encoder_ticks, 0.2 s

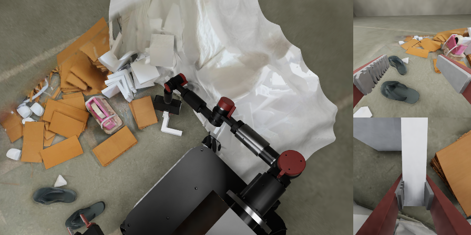R joints 158 -87 -131 -1 56 80 -127, 479 -264 100, -17 25 -95, 86 51 -2, 20. L joints -49 -90 106 -140 28 35 -18, 385 399 321, 92 0 -40, 0 -100 -1, 70. Camera 295 -152 1433, 10 -10 -99, -71 -70 0
3851,1060,559,2038,2689,2959,600,20,1490,1028,3256,456,2366,2448,1840,70

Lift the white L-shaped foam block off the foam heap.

3840,1074,559,1987,2687,2977,624,12,1490,1028,3256,456,2366,2448,1840,70
